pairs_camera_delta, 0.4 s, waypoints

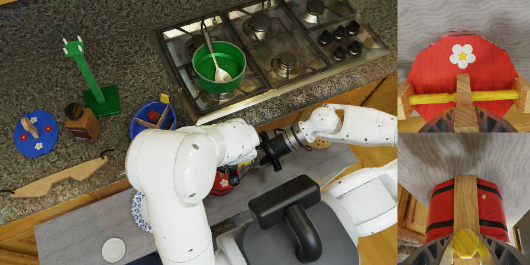R 175 104 1061, -76 48 45, 27 85 -44, 18. L 76 120 1023, -5 33 94, -96 24 -13, 14. Camera 977, 0 -46 -89

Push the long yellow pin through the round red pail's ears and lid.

R: position x=-5 y=+1 z=-1 rotation rx=-0.1 ry=+0.1 rz=+0.2 grip=-16 | L: position x=-1 y=+0 z=-1 rotation rx=-0.1 ry=-0.1 rz=+0.0 grip=-14
